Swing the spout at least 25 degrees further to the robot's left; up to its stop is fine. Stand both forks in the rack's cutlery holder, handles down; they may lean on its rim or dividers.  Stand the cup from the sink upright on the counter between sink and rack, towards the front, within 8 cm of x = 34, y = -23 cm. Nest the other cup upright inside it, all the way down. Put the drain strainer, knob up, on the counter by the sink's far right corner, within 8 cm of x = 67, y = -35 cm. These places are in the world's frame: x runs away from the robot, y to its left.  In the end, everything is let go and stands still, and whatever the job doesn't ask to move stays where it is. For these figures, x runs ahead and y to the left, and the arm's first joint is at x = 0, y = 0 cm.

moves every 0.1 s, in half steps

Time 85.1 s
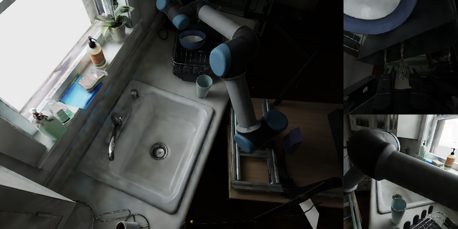C563 R536733540562562549433510573026

R499488498
R500494500
hold
R501504502
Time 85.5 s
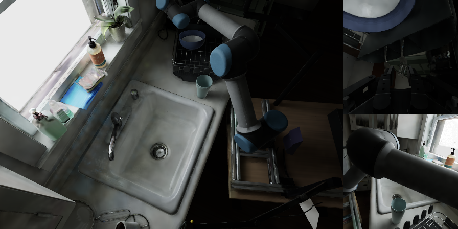C563 R535731540562562549432509573026

R501506502
R501506502
R501506502
R501506502
R500506500
R502506499
R502506499
R502506499
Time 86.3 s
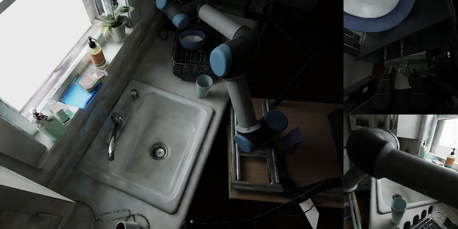C563 R535732540561561549432509573026

R500504500
hold
hold
hold
hold
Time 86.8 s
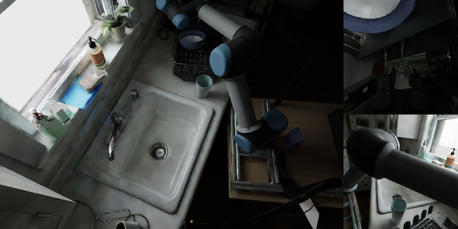C563 R535732539562562549432509573026

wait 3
R484502488498496501500
R443518447489484502500
R378538381476464505500
R310562295457440508500
R331552313463446509500
